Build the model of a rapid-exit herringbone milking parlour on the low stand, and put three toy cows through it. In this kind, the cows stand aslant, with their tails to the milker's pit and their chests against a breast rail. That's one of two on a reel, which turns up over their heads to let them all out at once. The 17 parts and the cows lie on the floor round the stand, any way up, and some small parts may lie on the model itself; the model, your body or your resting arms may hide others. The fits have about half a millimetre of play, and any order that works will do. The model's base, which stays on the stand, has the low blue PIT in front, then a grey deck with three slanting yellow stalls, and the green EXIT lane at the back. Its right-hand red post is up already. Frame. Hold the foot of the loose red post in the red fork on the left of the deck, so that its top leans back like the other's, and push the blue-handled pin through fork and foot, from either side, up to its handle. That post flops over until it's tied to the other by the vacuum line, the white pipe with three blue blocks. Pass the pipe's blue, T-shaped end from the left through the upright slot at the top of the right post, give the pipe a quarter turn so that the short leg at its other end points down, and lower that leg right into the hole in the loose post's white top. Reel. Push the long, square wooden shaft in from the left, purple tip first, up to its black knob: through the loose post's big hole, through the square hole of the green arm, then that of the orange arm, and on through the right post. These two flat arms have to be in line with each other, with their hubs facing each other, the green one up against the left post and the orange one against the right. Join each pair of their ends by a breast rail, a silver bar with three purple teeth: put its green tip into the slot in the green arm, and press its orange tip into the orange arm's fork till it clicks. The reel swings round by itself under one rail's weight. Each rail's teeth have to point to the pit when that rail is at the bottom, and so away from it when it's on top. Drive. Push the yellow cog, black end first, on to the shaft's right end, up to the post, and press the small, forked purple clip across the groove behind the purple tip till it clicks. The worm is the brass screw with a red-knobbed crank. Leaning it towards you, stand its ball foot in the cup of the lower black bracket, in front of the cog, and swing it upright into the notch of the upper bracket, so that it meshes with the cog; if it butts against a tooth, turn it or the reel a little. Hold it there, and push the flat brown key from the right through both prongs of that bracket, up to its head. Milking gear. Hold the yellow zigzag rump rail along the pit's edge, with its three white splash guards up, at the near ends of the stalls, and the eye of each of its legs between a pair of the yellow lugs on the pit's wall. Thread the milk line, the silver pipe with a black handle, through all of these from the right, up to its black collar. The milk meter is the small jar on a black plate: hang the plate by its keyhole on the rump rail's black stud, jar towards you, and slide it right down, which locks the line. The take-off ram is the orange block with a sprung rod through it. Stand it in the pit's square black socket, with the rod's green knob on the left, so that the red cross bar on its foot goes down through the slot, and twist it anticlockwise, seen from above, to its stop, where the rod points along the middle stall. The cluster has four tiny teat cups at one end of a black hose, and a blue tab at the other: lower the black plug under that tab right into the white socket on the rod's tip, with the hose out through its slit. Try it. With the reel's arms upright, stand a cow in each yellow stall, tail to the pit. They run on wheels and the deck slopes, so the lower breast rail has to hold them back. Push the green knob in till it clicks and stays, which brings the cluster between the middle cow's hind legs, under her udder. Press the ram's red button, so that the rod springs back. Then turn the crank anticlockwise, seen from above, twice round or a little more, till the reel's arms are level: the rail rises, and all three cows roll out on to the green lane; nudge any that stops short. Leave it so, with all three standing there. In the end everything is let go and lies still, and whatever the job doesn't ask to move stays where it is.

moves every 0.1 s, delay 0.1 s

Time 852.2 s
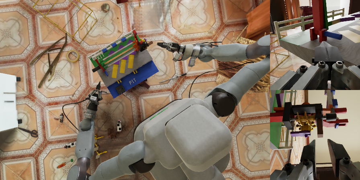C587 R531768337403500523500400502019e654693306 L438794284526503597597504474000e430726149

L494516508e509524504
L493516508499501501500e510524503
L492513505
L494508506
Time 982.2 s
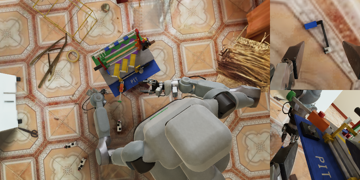C587 R503793272401515499489435576070e659749253 L431868265495598517551488585054e457768168

L500503504495491497500e490498518
L498504501491486496500e486496526
L495501502494492498500
L498502503495493498500
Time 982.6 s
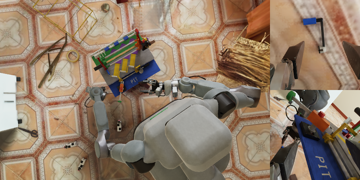C587 R503793272401515499489435576070e659749253 L432869267498600508536494593054e455769178

L500504501493490497500
L500501505497494498500e491495514
L496500500e488492502
L494500495
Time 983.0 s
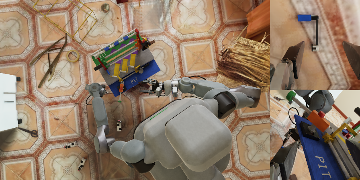C587 R503793272401515499489435576070e659749253 L433870269501600502527498596054e454769184

L498500498
L498500499
hold
hold
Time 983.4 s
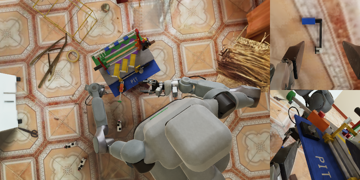C587 R503793272401515499489435576070e659749253 L432870268501600502528498596054e453768184

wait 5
L500508500500499500485
L500514499500499500485
L502512499499500500490
L502510500e493495504
